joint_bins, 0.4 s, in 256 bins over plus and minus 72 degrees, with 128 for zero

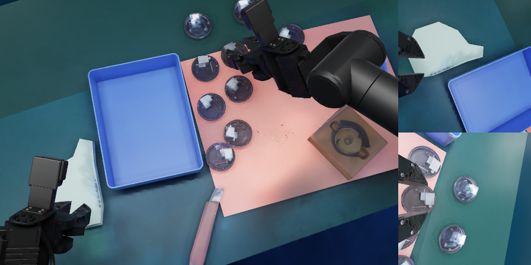R joints -76 -37 89 -85 -90 38 -17, 604 -69 72, 51 36 -78, 58 -81 1, 42. L joints -36 103 -54 -158 129 28 56, 238 250 142, 34 -6 -94, -17 -99 0, 25. Camera 148 18 1046, 26 0 -97, 1 -100 0

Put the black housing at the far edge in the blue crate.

128 128 128 128 128 128 128 99 128 128 128 128 128 128 127 61
